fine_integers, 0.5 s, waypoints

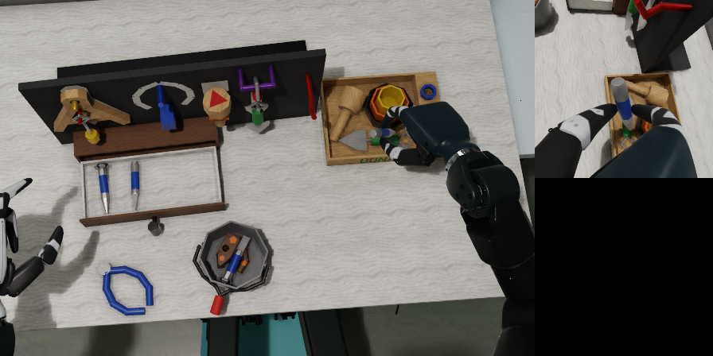R 551 -183 162, 27 58 -77, 96 -13 24, 13, tips -7 76 198, 0 109 196, -12 80 139, -35 88 135, -57 99 133. L 441 337 243, 62 -70 -35, 74 36 58, 74, tips -18 59 172, -9 182 171, 5 111 123, 28 117 119, 51 127 115. Camera 150 28 1231, 30 -2 -95, -6 -100 0
55150,-18295,16219,-19847,-18892,-9276,1323,-729,7642,19795,-11,10922,19577,-1204,8030,13871,-3496,8836,13473,-5722,9929,13346,44107,33695,24315,13288,14047,-1275,7404,-1825,5947,17224,-855,18175,17133,487,11085,12322,2802,11692,11855,5122,12713,11494

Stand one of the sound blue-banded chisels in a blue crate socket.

64749,-27972,14684,-21630,-10003,-10728,0,-726,7617,19803,-10,10935,19582,-1204,8029,13871,-3492,8839,13463,-5722,9929,13346,44101,33673,24306,13289,14062,-1275,7774,-1821,5984,17251,-852,18151,17139,487,11085,12321,2802,11692,11855,5122,12713,11493
